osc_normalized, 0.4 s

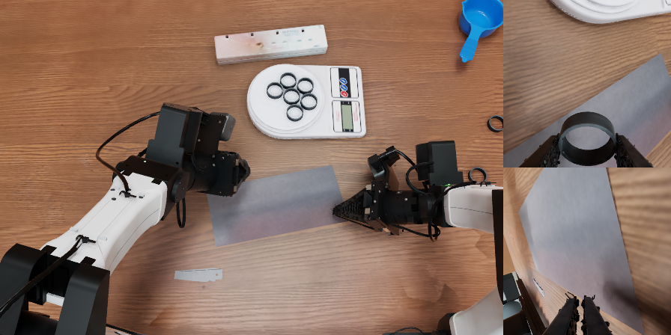R 244 -99 22, 11 83 -55, -13 -53 -84, 0. L 305 78 79, 28 -54 -79, -29 -83 47, 30. Camera 21 46 901, 33 1 -94, -2 -100 -1

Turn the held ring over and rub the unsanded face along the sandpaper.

[0.103, 0.071, 0.275, 0.209, -0.059, -0.102, 0.57, 0.071, -0.095, 0.149, -0.427, -0.464, -0.278, 1.00]
